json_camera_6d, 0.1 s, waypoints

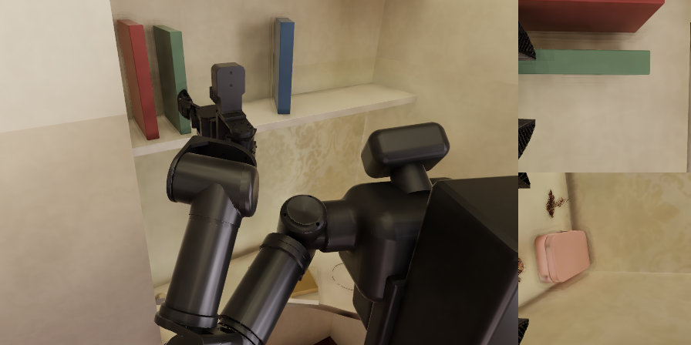R 487 230 1091, -27 -19 94, 96 -11 25, 105. L -130 -168 737, -41 -56 72, 91 -20 36, 52. Camera 914, 0 -88 -48
{"right": {"position": [0.487, 0.230, 1.091], "rotation": [-0.056, -0.976, -0.212, 0.962, -0.110, 0.249], "gripper": 0.105}, "left": {"position": [-0.130, -0.168, 0.737], "rotation": [0.063, -0.803, -0.593, 0.910, -0.199, 0.365], "gripper": 0.052}}

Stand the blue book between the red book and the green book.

{"right": {"position": [0.487, 0.230, 1.091], "rotation": [-0.056, -0.976, -0.212, 0.962, -0.110, 0.249], "gripper": 0.105}, "left": {"position": [-0.114, -0.171, 0.740], "rotation": [0.063, -0.798, -0.599, 0.927, -0.176, 0.331], "gripper": 0.052}}
